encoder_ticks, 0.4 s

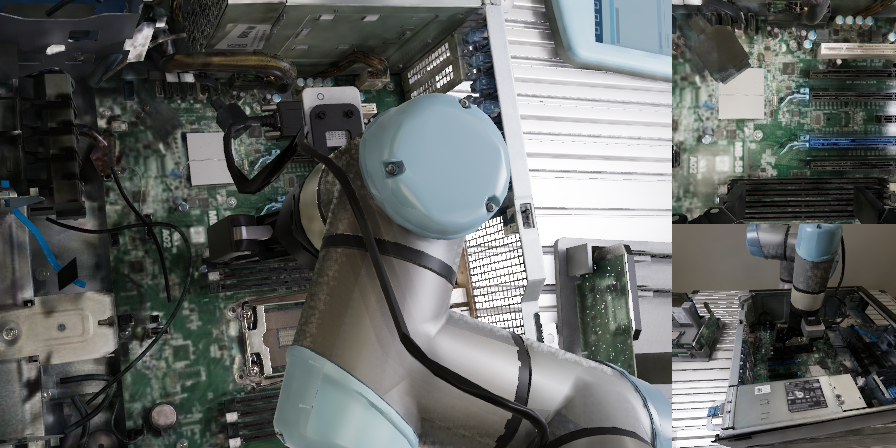R joints 70 -86 134 -139 -91 -204, 416 -18 49, 0 -3 -100, 7 -100 3, 86. Camera 320 195 745, 15 -34 -93, -6 -94 34
2845,1071,3570,469,1008,-270,86

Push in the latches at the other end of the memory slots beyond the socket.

2902,1074,3575,451,977,-213,87
